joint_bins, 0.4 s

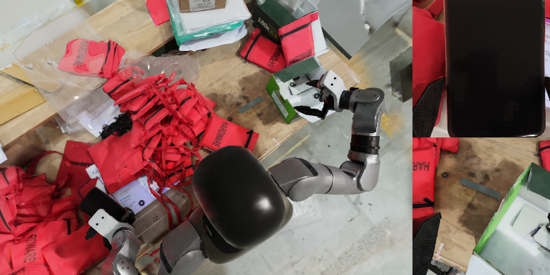R joints 29 -53 -65 -8 27 37 82, 165 -345 181, 70 40 -59, 48 -88 -2, 82. L joints 29 41 47 -40 -100 71 46, 155 305 66, 52 22 -83, 37 -93 -2, 78. Camera 24 53 876, 25 -13 -96, -52 -86 -2

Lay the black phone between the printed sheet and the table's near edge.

128 128 128 128 128 128 128 255 148 110 141 105 153 137 95 114
